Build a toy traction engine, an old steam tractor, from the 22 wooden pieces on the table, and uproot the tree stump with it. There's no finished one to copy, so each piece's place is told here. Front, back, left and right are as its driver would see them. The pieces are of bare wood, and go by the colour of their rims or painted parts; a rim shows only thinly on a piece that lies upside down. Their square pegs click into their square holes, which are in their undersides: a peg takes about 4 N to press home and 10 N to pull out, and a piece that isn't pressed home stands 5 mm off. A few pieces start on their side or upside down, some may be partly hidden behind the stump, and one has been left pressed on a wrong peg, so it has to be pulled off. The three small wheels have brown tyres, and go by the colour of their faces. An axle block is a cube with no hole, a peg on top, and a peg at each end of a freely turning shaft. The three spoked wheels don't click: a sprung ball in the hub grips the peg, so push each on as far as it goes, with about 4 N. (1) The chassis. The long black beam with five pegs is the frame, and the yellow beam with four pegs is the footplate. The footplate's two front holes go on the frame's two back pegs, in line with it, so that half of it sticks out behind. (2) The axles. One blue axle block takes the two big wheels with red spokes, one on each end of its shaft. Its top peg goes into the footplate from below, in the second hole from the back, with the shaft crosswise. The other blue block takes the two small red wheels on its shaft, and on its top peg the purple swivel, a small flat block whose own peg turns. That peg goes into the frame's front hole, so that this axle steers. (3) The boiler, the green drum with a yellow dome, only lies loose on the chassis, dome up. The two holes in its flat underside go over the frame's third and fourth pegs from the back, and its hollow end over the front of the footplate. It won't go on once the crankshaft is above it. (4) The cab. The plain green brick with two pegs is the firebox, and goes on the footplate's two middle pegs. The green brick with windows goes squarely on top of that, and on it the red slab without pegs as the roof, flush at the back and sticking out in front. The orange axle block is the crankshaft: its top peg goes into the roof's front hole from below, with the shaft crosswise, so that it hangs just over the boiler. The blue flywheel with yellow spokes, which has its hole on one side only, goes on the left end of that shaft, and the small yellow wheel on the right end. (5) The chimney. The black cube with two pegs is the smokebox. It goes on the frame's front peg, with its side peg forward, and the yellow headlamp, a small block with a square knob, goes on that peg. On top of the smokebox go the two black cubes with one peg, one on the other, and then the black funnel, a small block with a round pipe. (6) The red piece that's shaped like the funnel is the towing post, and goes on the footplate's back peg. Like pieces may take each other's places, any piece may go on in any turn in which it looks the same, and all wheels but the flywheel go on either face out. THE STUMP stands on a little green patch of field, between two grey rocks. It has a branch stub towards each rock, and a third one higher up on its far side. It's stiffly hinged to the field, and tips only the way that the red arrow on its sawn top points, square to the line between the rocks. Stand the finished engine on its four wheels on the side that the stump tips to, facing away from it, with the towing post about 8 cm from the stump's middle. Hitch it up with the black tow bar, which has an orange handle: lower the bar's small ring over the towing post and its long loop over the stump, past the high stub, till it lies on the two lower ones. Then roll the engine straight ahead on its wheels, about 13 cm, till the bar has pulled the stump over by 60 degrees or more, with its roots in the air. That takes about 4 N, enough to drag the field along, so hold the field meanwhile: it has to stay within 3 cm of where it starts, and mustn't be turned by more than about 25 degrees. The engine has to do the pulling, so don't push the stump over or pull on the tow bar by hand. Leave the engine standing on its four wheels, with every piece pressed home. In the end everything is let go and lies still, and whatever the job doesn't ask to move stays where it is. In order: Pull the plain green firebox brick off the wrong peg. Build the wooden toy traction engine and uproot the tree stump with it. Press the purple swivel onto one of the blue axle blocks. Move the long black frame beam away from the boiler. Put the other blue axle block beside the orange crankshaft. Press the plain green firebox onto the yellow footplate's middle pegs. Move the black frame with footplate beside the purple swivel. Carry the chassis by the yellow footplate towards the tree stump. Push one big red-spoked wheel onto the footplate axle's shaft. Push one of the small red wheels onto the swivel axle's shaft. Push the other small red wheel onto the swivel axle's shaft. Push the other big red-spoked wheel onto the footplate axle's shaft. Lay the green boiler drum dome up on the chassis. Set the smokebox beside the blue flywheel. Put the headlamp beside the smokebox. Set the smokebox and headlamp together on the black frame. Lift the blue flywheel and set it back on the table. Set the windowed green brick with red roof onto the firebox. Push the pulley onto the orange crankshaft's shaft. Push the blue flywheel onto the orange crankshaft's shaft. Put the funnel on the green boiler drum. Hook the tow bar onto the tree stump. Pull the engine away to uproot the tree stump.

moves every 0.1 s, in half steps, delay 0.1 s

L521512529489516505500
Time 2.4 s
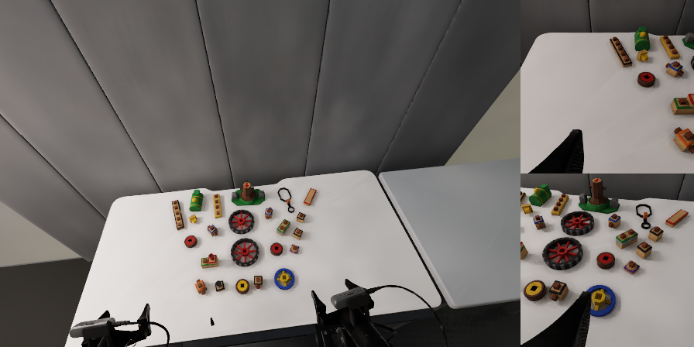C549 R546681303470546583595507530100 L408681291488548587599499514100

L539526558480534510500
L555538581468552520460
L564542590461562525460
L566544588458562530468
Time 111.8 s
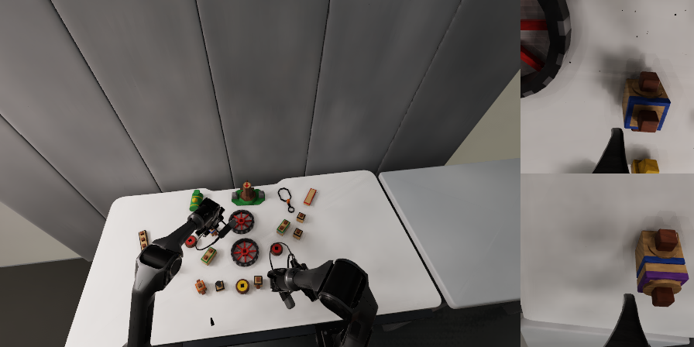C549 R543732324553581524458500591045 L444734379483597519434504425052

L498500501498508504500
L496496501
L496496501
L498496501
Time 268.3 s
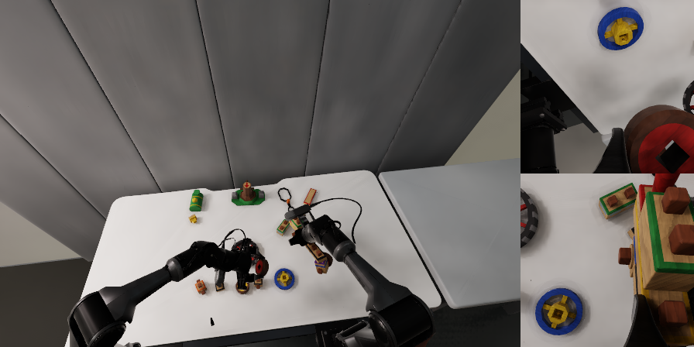C549 R533699353490591540593495535031 L498696323563577511508480598051

R389534527478550572490 L508500501
R386540530478550572490 L508500501
R399546528481544560490 L507498500
R414550524485536548490 L507498500
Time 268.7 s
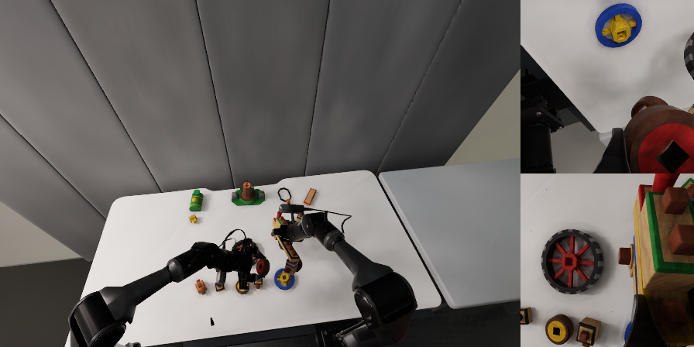C549 R516707356467589532594533507031 L499696323563577512507479598051

R447536516493524527490 L506498501
R476518507498512514490
R493502505502506506490
R497498502503504505490
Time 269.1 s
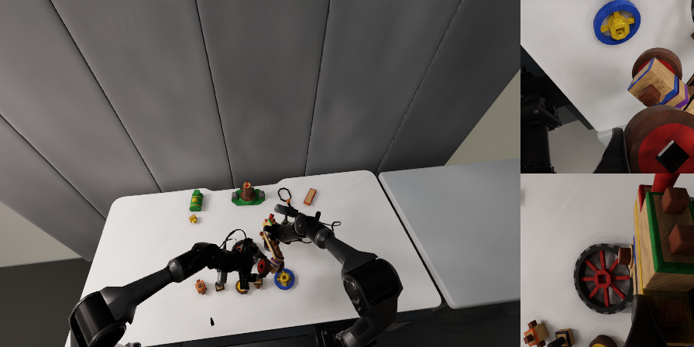C549 R508712358458585532589546494031 L500696324564576512506479598051

hold
hold
hold
hold
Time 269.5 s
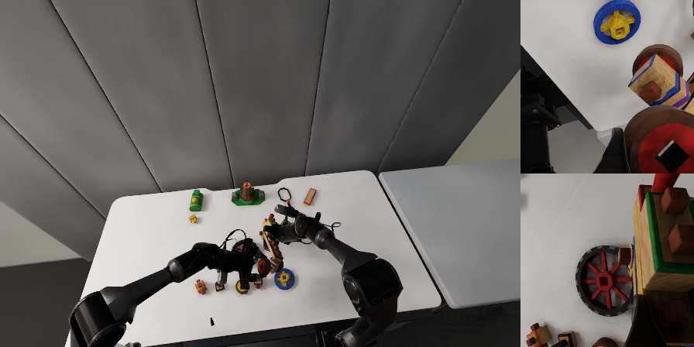C549 R508713359457584533588547493031 L500696324564576512506479598051

R501496502
R500496500
R500496500
L494514509504500499490
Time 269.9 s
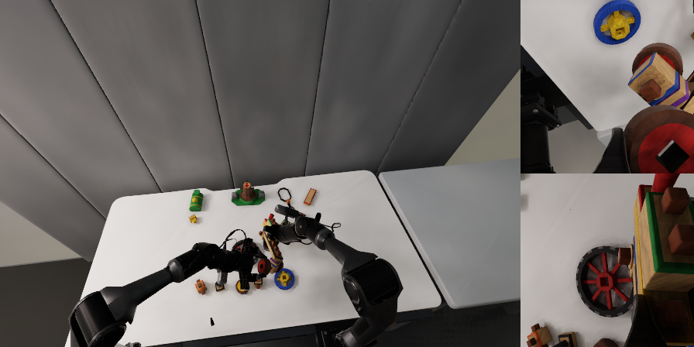C549 R508713359457584533588547493031 L500696324564576512506479598051

L488528518507500500490
L486538525512500499490
L484540529514502500490
L486532525512502499490
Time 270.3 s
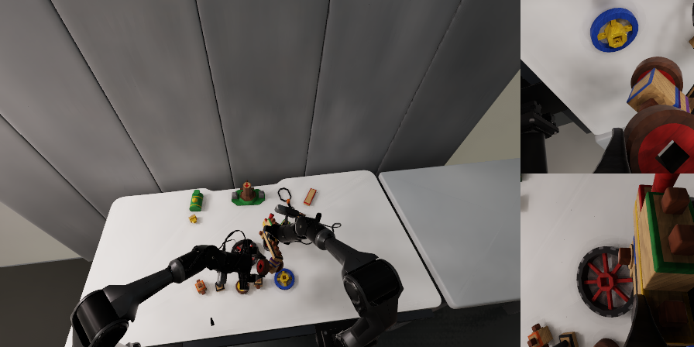C549 R508713359457584533588548493031 L498700325564575514506477597051

L488526521507502500490
L495514513
L503508508
L505504504
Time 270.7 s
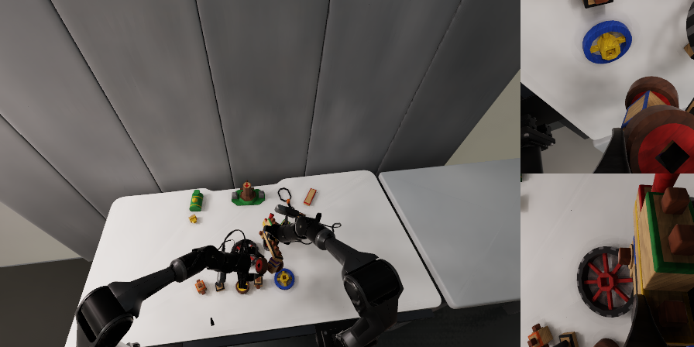C549 R508712359457584533588548493031 L497704328565574516506474596051

L505502504
L507500503
L505500504
L505498504
